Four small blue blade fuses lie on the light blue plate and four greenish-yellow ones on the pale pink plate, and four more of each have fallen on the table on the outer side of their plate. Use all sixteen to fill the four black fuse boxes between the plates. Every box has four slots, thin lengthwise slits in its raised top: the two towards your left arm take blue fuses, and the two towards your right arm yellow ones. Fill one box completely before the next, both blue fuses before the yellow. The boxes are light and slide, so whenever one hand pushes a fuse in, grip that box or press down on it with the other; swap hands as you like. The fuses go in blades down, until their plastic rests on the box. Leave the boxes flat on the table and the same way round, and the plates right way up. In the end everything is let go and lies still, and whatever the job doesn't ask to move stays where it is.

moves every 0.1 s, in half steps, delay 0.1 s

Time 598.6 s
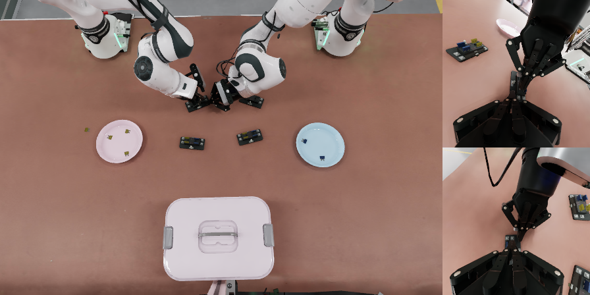C570 R477752396540588524537509407004e393605430 L481757394423564502466458584000e585621420

R508514500 L502506502
R508514500 L502506502
R508512500 L502506502
R508512500 L502506502
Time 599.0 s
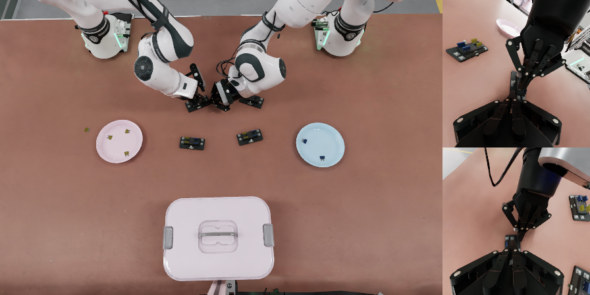C570 R477752396540588524538508408004e393606429 L481757394423564502466458584000e585621420

R506512501 L502506502
R506512501 L502506502
R504506501 L502506502
R504500501 L502506502
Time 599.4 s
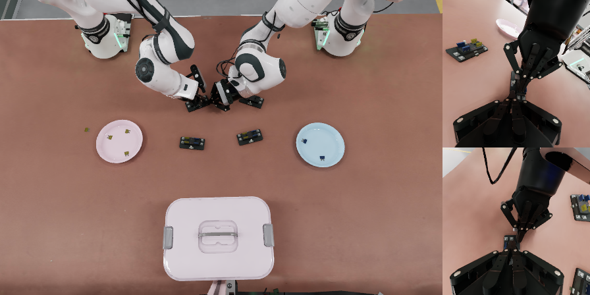C570 R478753396540588525538508408004e393607428 L481757394423564502466458584000e585621420

L502506502
L502506502
R502498502 L500502502
R500496502 L500496500
R500496502 L500490500
R500496502 L500482500
R500496502 L505476503
R500496502 L512468506
R500496502 L516464509
R500496502 L519458510
R500496502 L523456511
R500496502 L525452513
R500494502502500500514 L525448513
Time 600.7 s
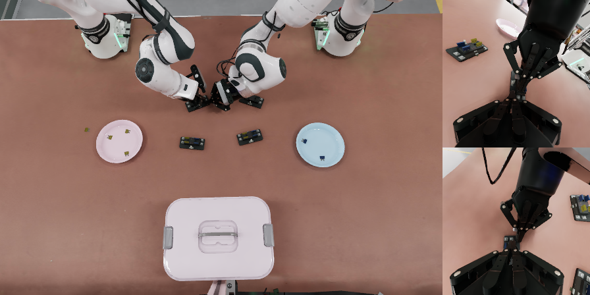C570 R478753396541588525538509408004e393607428 L482757395424565502466458584000e585621421

R500494500502500500507 L525446511
R500488498500500500507 L525444511
R499482496500500500495 L523444511
R499476496 L521448512
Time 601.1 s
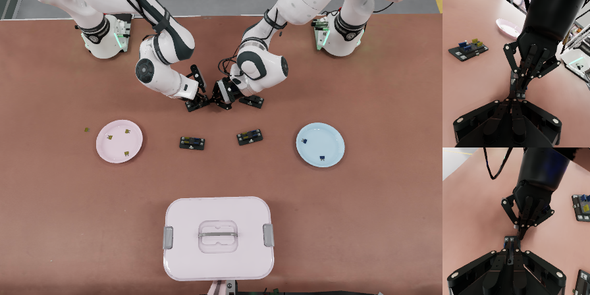C570 R478753397540588526538510408010e393607428 L483756395424565502466458584000e586619421

R497468497 L517452511
R493462497 L514454509
R489456498 L514456509
R485450499 L512458508
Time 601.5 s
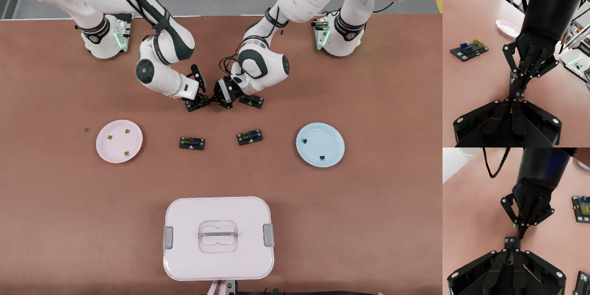C570 R478753397541587527538510408010e393606428 L484755395424565502466458584000e587618422

R484448502 L512458508
R482454502 L512458508
R478462501 L512458508
R471468500497504505500 L512458508
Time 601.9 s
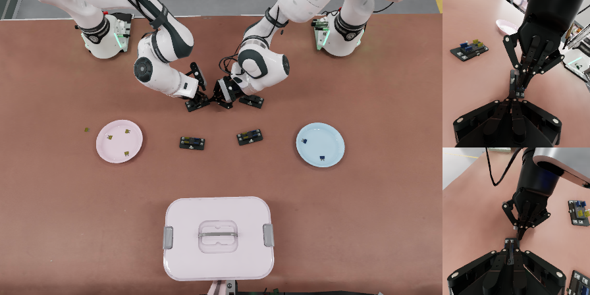C570 R479749396542587527539510409010e392605430 L484755395424565502466458584000e587618422

R465472498497504505500 L512458506
R462472496497504505500 L509464502
R465474498497504505500 L506474499
R469474501 L502486500
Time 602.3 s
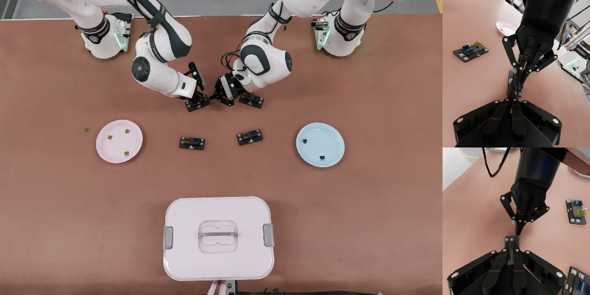C570 R477747395542587527538510408010e391604431 L486750396424565502466457584000e589615424

R474476504 L498494498
R477478505 L496496499
R479478505 L495494497
R479478505 L495494497
